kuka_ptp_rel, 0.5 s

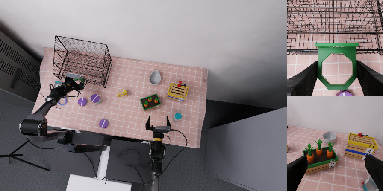R joints 2 0 4 -4 13 -3, 185 -282 166, 96 6 -26, 9 -99 12, 100. L joints 2 85 -42 -21 18 22, 352 288 118, 55 -4 -83, -6 -100 1, 64. Camera -6 -209 1212, 29 4 -96, 14 -99 1

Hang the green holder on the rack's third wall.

R: PTP_REL {A1 10.90, A2 23.25, A3 -14.57, A4 4.08, A5 -2.40, A6 0.19}
R: GRIP(25.3)
L: PTP_REL {A1 -2.38, A2 -1.79, A3 -14.69, A4 12.32, A5 16.22, A6 -14.73}
L: GRIP(22.5)
